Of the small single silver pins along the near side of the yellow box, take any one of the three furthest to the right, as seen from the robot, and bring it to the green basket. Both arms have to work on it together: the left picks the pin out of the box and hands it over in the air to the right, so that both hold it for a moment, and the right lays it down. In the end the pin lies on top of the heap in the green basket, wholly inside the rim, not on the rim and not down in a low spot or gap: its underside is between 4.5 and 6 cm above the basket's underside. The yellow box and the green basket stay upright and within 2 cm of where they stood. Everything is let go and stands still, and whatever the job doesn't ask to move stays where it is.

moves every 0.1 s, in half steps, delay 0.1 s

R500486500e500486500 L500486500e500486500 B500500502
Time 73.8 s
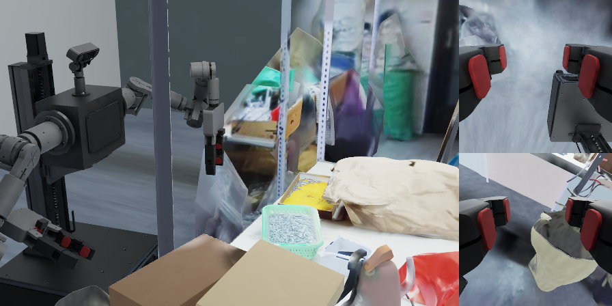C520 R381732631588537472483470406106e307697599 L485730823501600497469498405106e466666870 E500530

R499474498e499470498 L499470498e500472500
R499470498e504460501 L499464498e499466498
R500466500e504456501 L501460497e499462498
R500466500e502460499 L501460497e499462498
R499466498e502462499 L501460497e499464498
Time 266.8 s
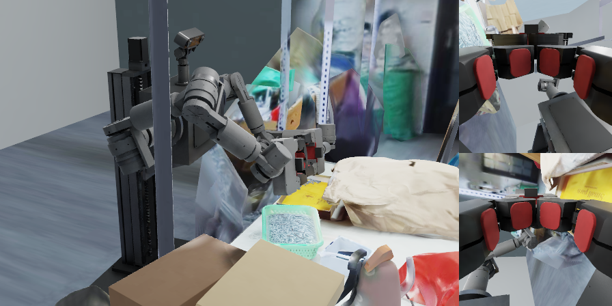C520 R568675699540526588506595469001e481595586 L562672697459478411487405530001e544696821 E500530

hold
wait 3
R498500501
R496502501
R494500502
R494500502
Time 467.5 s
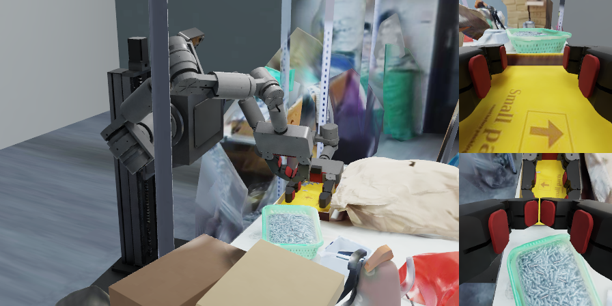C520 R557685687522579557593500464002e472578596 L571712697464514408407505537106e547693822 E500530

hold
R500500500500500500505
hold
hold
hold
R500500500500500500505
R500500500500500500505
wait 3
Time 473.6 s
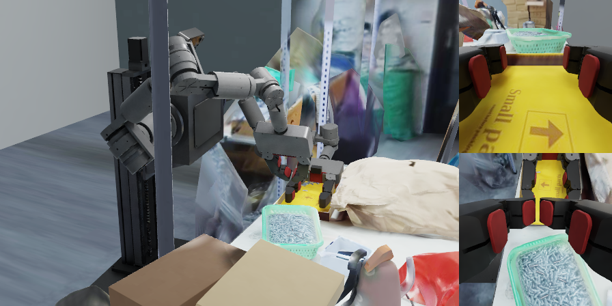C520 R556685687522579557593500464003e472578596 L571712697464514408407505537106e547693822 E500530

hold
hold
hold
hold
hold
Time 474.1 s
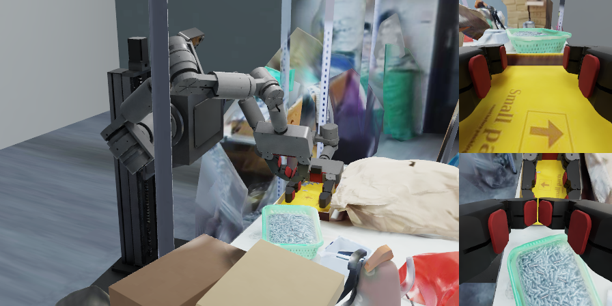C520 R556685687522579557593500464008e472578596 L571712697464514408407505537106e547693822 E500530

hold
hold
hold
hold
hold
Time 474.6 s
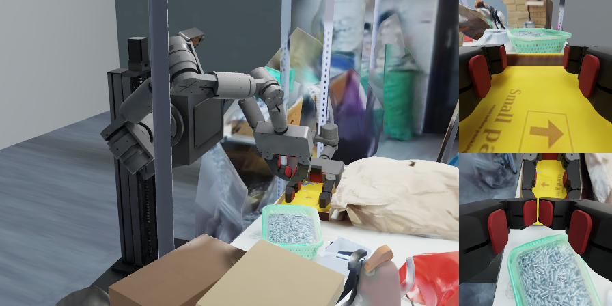C520 R556685687522579557593500464011e472578596 L571712697464514408407505537106e547693822 E500530

hold
hold
hold
hold
hold
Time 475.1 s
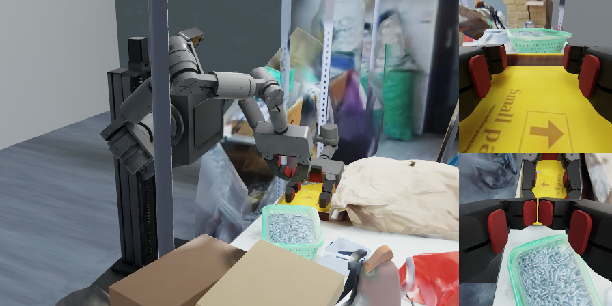C520 R556685687522579557593500464011e472578596 L571712697464514408407505537106e547693822 E500530

hold
hold
hold
hold
hold
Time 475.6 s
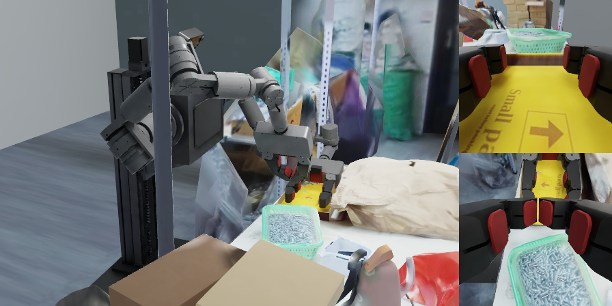C520 R556685687522579557593500464009e472578596 L571712697464514408407505537106e547693822 E500530

hold
hold
hold
hold
hold
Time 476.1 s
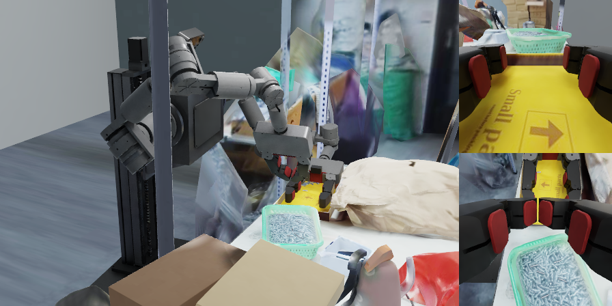C520 R556685687522579557593500464010e472578596 L571712697464514408407505537106e547693822 E500530

hold
hold
hold
hold
hold
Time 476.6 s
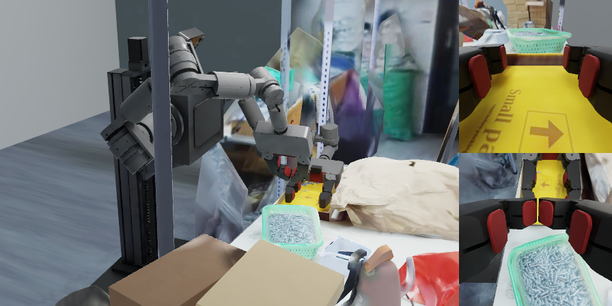C520 R556685687522579557593500464003e472578596 L571712697464514408407505537106e547693822 E500530

hold
hold
hold
hold
hold
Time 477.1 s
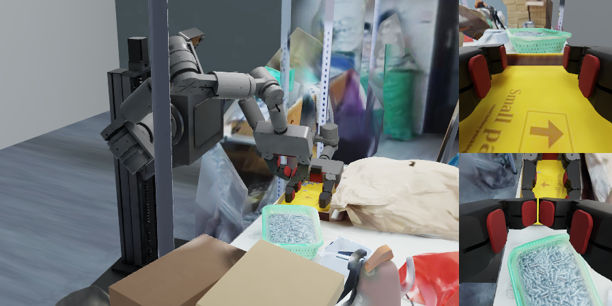C520 R556685687522579557593500464003e472578596 L571712697464514408407505537106e547693822 E500530

hold
hold
hold
hold
hold
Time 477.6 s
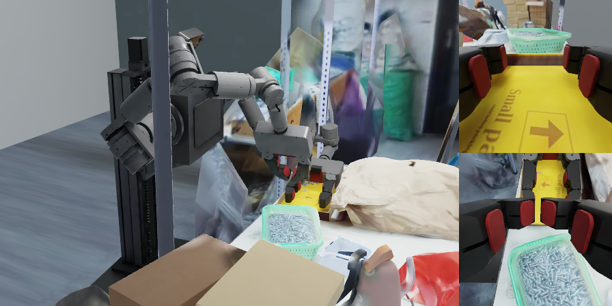C520 R556685687522579557593501464003e472578596 L571712697464514408407505537106e547693822 E500530

hold
hold
hold
hold
hold
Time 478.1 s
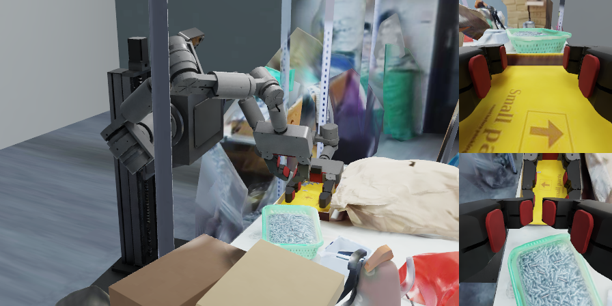C520 R556685687522579557593501464002e472578596 L571712697464514408407505537106e547693822 E500530

hold
hold
hold
hold
hold
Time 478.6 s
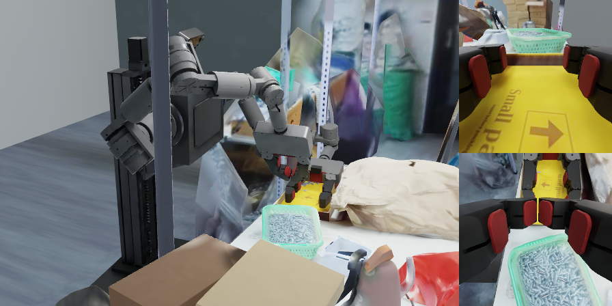C520 R556685687522579557593501464004e472578596 L571712697464514408407505537106e547693822 E500530

hold
hold
hold
hold
hold
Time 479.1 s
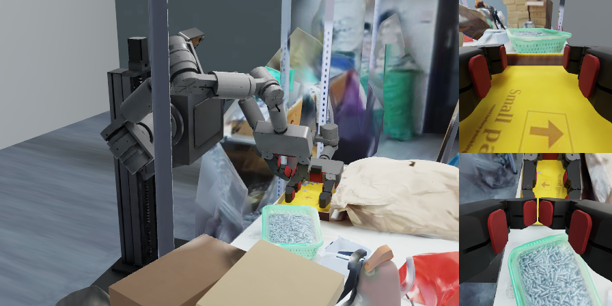C520 R556685687522579557593501464007e472578596 L571712697464514408407505537106e547693822 E500530

hold
hold
hold
hold
hold
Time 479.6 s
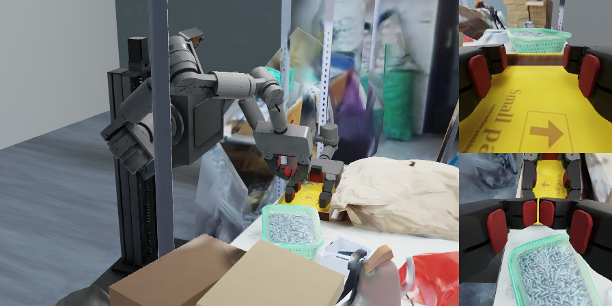C520 R556685687522579557593501464003e472578596 L571712697464514408407505537106e547693822 E500530

hold
hold
hold
hold
hold
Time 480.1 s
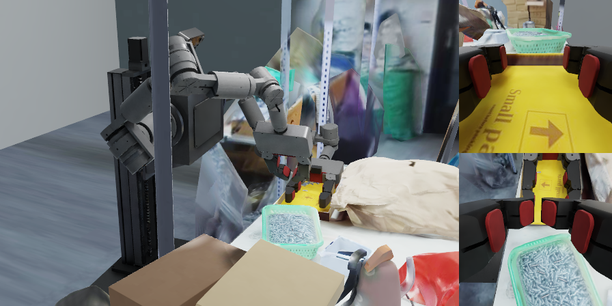C520 R556685687522579557593500464003e472578596 L571712697464514408407505537106e547693822 E500530

hold
hold
hold
hold
hold
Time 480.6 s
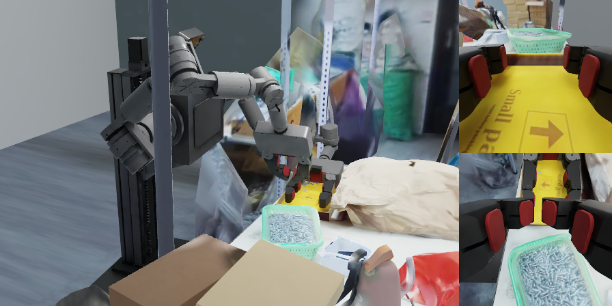C520 R556685687522579557593500464003e472578596 L571712697464514408407505537106e547693822 E500530

hold
hold
hold
hold
hold
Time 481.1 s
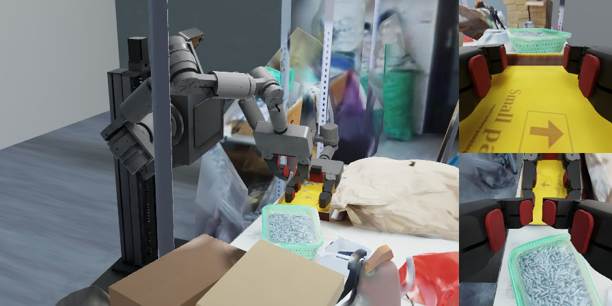C520 R556685687522579557593500464003e472578596 L571712697464514408407505537106e547693822 E500530

R500500500500500500540
R500500500500500500540
R500500500500500500540
R500500500500500500540
R500500500500500500540
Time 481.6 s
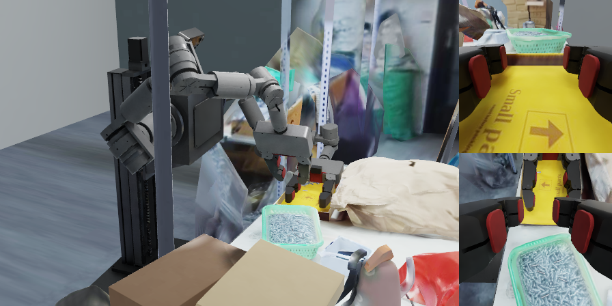C520 R556685687522579557593500464084e472578596 L571712697464514408407505537106e547693822 E500530

R500500500500500500525
R500500500500500500510
hold
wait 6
L496488501506500504500
L493476505510500509500
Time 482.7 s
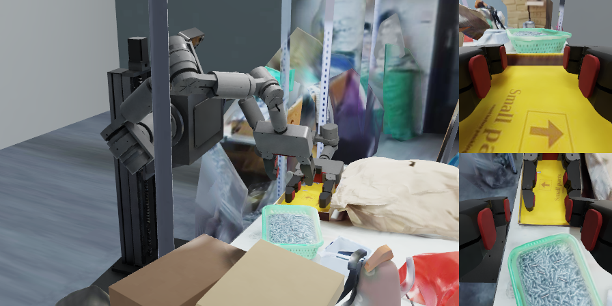C520 R556685687522579557593500464106e472578596 L571711698464515408407503537106e547693823 E500530

L494474507511498511500
L494476507511498511500
L489480511517500506500
L485484516524504502500
L485488516523504498500
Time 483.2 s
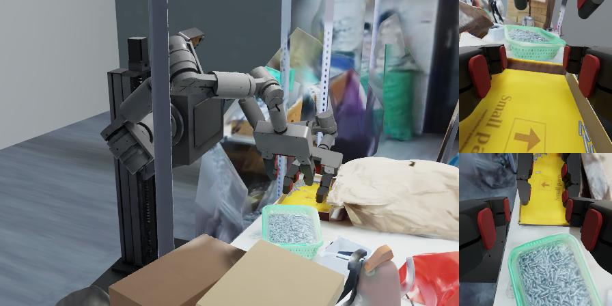C520 R556685687522579557593500464106e472578596 L568705700462525411407491537106e549690826 E500530

L490488519526502496500
L491490523532502499500
L496492519523502500500
L498492518517500500500
L498488522520500501500
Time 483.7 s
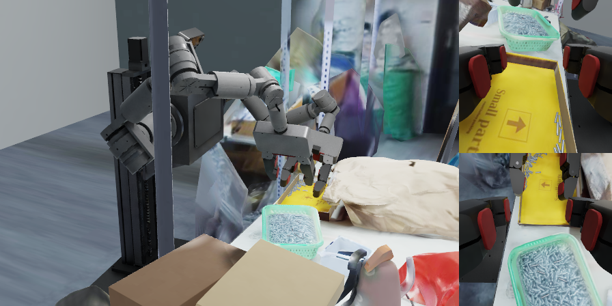C520 R556685687522579557593500464106e472578596 L566702705461543419408483535106e557681829 E500530

L497488527522500500500
L500490517515498499500
L500492517515498501500
L502488523518498502500
L500488528520496501500
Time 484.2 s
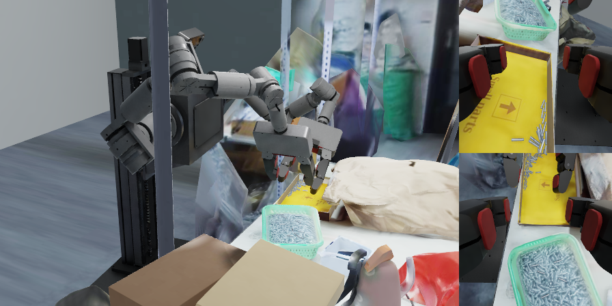C520 R556685687522579557593500464106e472578596 L566700711461556426408477531106e563673830 E500530

L503488525515496501500
L501492525519496504500
L501490525524494506500
L501490525523494504500
L502496523524490508500
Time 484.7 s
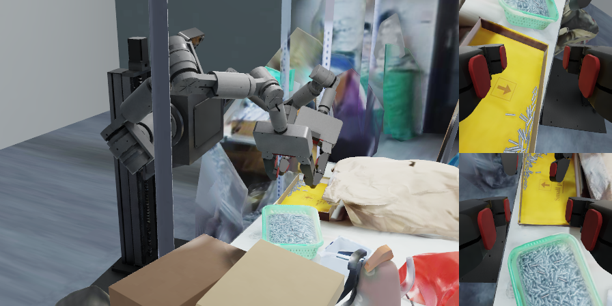C520 R556685687522579557593500464106e472578596 L566697717463567436407469521106e569662829 E500530

L501502521528484511500
L500504517530480510500
L499504515527480509500
L501506513525478510500
L502508512525476510500
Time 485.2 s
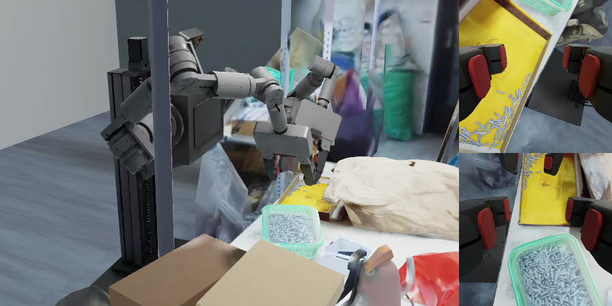C520 R556685687522579557593500464106e472578596 L566698722465578448410457496106e573653825 E500530

L504510509523474510500e508488476
L504508509521474511500e505494474
L502506506511486507500
L505506502508486505500
L505508502511482507500
